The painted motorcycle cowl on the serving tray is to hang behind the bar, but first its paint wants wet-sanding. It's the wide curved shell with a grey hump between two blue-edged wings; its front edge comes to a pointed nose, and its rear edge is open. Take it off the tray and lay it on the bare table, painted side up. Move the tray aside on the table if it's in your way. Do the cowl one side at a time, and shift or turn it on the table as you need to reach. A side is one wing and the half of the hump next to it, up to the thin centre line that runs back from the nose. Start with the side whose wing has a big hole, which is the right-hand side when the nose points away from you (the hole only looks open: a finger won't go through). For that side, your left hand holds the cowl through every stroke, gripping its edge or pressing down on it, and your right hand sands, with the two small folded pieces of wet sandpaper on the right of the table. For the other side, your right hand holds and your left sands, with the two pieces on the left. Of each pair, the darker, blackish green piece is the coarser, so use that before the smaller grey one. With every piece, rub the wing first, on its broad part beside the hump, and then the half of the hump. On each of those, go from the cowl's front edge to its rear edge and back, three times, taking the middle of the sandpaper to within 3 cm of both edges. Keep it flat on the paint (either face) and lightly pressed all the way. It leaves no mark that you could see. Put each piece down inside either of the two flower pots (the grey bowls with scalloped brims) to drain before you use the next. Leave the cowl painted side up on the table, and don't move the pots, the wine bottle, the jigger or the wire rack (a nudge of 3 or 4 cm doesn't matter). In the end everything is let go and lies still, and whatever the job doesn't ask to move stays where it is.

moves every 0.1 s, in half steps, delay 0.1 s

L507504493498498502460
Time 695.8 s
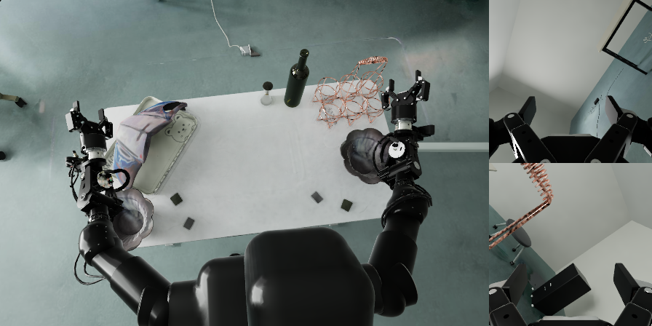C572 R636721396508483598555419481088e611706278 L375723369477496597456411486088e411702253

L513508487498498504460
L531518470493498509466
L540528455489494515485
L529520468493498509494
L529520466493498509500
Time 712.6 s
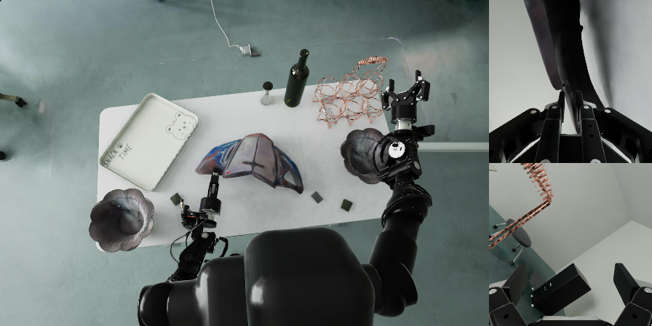C572 R636721396508483598555419481088e611706278 L477776327508524597517404522018e443736213

L500506498
L500506498
L500506498
L500504498
L500504498
L500504498
L500504498
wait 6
L498504504500502500504
L493504507
L487502515
L480498520500502500500
L481498516500502502477e476494520
L485498509502500502476e481496514
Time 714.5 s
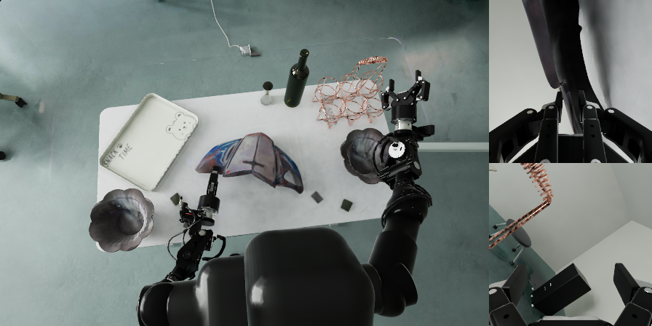C572 R636721396508483598555419481088e611706278 L476776329511524597516404522020e442736215

L488504503500498502485
L490504501500498502485
L490504501498498502485
L490504501
L490504501
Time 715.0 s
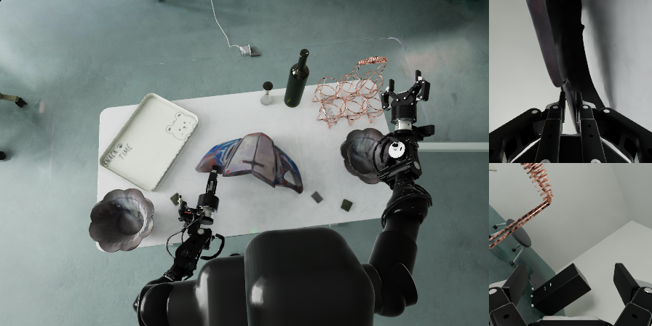C572 R636721396508483598555419481088e611706278 L476775330511523597516404521016e440736216

L490502503500496500490
L490498505500496498490
L491490509499496492490
L493482513499496488490
R497504492498498496500 L495472518499494486490
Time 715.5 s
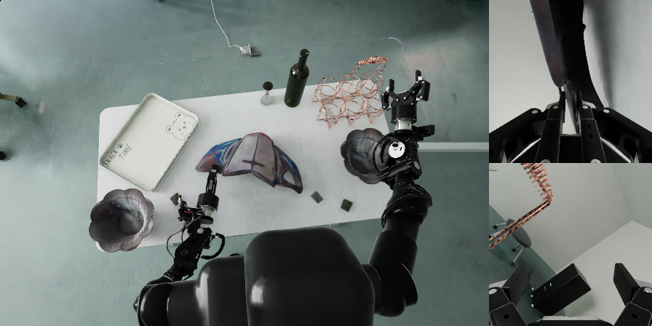C572 R636721396508483598555419481088e612706277 L476775330511524596512403523015e440736217

R495506484499498494500 L498464522501494484490e489498517
R493514461495494484500 L502456528503496484490e486496523
R489522445492490475500 L503454532505498488488
R489528433490490471500 L502452528505500492490
R492528431492490471500 L502450522504502494491
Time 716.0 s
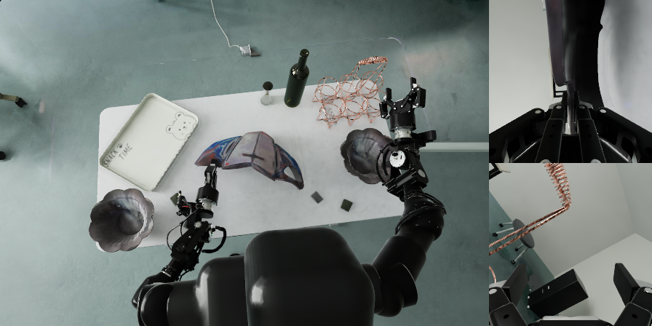C572 R633724388501486599545412487088e622705268 L476769335510525596499403525009e438735220

R492522445494492477500 L499458518504502496492
R492522445492492477500 L501460518506508499493e472488520
R485524439492488473500 L504454522506514499493e464484525
R492522447494492477500e526492452 L502456520508512501493
R492522445492492477500e522492452 L508466523508516501493
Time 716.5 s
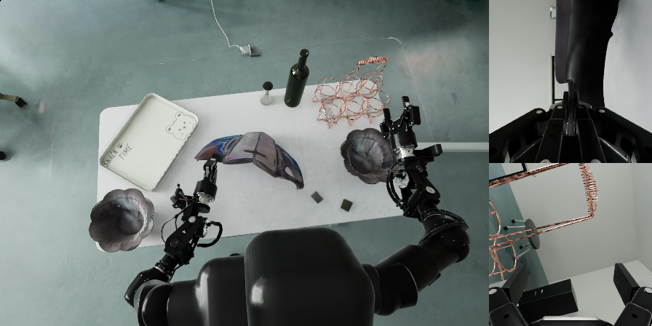C572 R629729373489493599525403496088e632701256 L477763338518526595498404526007e433733223

R485528437490490475500 L516476525506524500494
R490528445492492479500 L510478525506522500494
R490522447494492477500 L508480525506522500494
R485524439492490473500 L514482527504526500494
R490522447492492477500 L510480525504520500494
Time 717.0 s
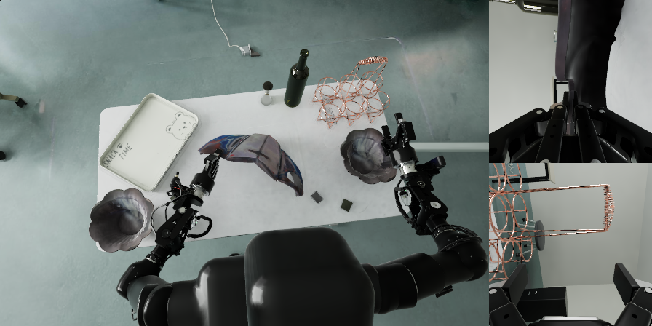C572 R625735360481502598504400503088e637696246 L482762342537525590503403526007e428730230

R490520447492492477500e511482461 L512480525506522500494
R485522439492490473500e512480457 L520482528506528500494
R491530443492492479500 L512482525506522500494
R489528443492492479500 L512480525506520500494
R485524439492490473500 L520482526504526498494
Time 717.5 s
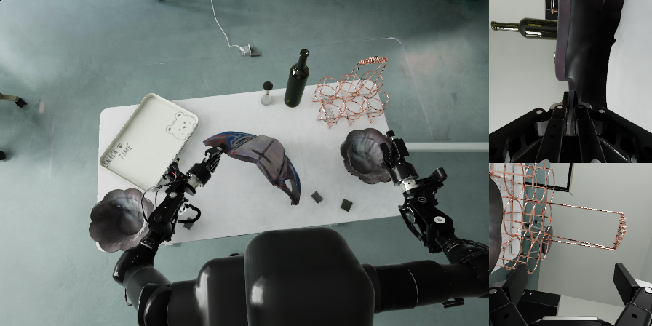C572 R621740346474512596483402508088e640690238 L485761346555525580508403524007e426726239

R486522447492490477500 L516482525504522498494
R488520447492490479500e504476474 L508484519504510498494
R485522439492490473500e504472472 L505486510
R489530443492494479500 L506488504
R487528443490492479500 L506496504
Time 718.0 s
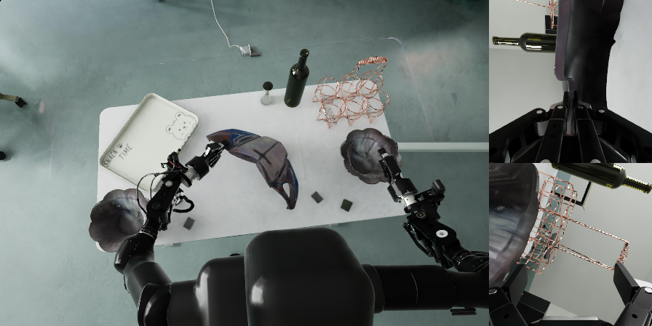C572 R617744333470524592462408511088e641682233 L487761349564525573511403523007e427724246

R483524438492488473500 L506502504
R486522447492490477500 L506502504
R486522447492492479500 L506506502
R483524438492490473500 L504514500
R487524445492490479500 L504512500
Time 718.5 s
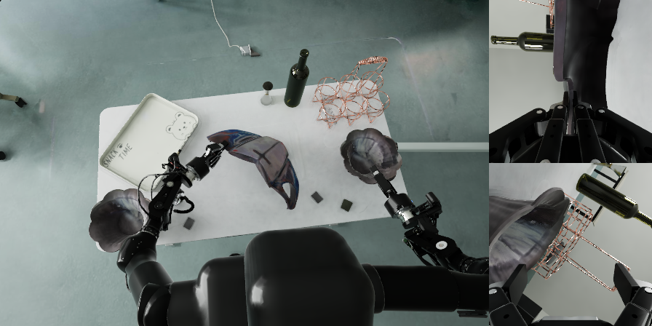C572 R613750319469536588442419512088e642674232 L487764349564524574510403522007e428725247

R486522447492490479500e499480492 L504510498504502502494
R485524441492490473500e499480492 L502508496506502504494
R489526445492492479500 L500508496
R488528449492488479500 L497512494504502504493
R486528447494484473500 L493518489503502506493
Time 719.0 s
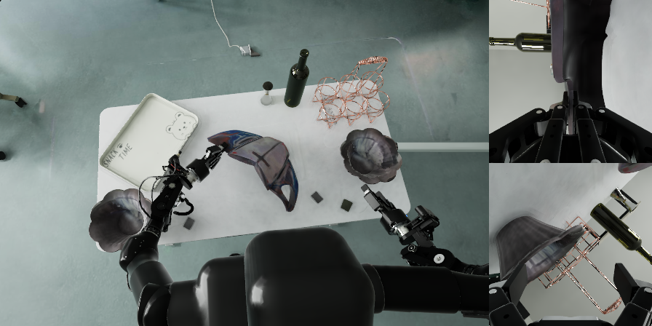C572 R609755306469547583426434510088e641670231 L486767348564523574512403520007e429725247

R488530453496480474477 L491522487505502508514
R491530463498476476477 L489524487505502508511
R497530482502474478485 L491516491507502507507
R501530492504472480500 L494500500509502507500
R502530500506468480500 L496502500509502507500
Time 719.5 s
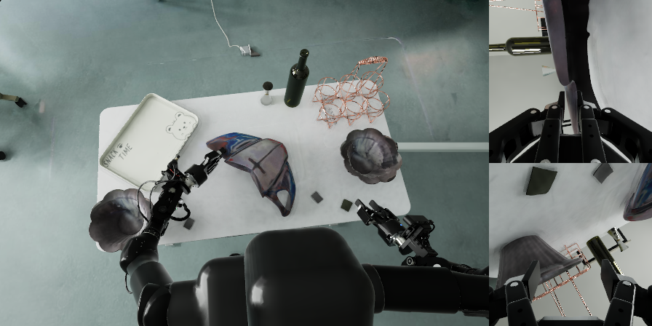C572 R606763296463556575412452493066e641671230 L484774345563525573519403517018e429726246

R502530502505468482500 L496502500511504507500
R500530504505468482500e501530484 L494504500511502507500
R500530502505468482500e499532486 L496504500511502509500
R502532496503470482500 L496504500505502506500
R502532500505468482500
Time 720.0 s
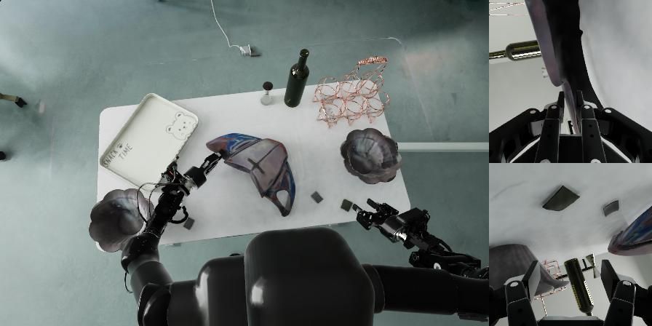C572 R606771296452560564412469464066e641677229 L483776344563523574525404509019e430726247

R500528506507468483500 L498502500500504502500
R500530504505468482500
R498528504505468484500 L498502500502502502481
R500528506505468484500 L498502500502502502481
R500528506505468482500 L498506500500502502485
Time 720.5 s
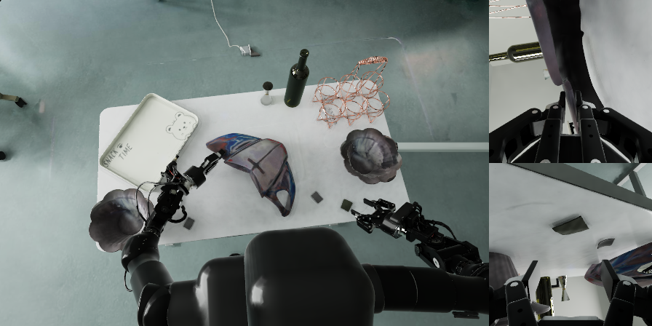C572 R605778295445566550424484437066e641684230 L483775344565523573525404508015e430725248

R500524506505472484500 L498508500500500504485
R498516506505482490500 L498508500500500504485
R498514504503486492500 L498508500
R498514502503484492500 L498510498
R500514502503484492500 L498510498
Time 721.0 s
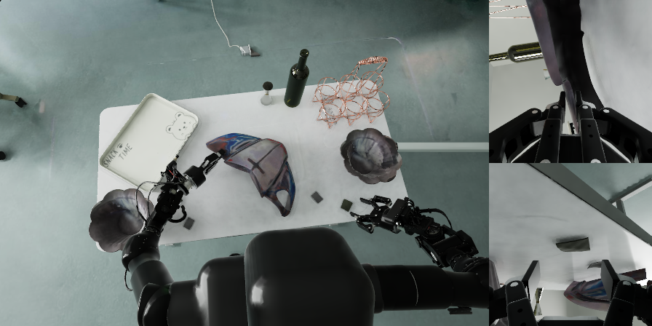C572 R605784295443571541437495422066e640688233 L483775344565522573525403508015e430725248

R498514502503484492500 L498512498
R498506504502490496500e500498522 L498514498
R498500504e500492520 L498516498
R503496508 L496518498e512508497
R503496506 L496520496e512508497
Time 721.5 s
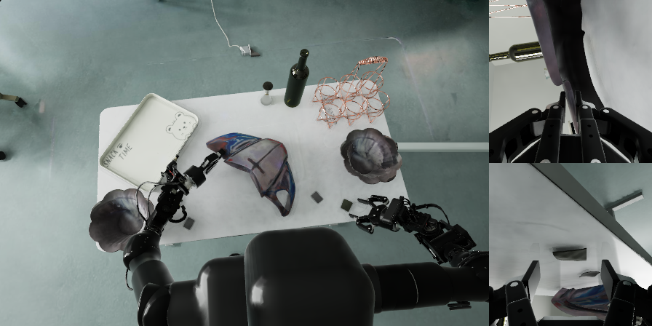C572 R604786295442573537444498417066e640689236 L483775345565521573524403507015e431726249

L499520494
L497520494
L497520494
L497520494498500506490
L497520494498500506490
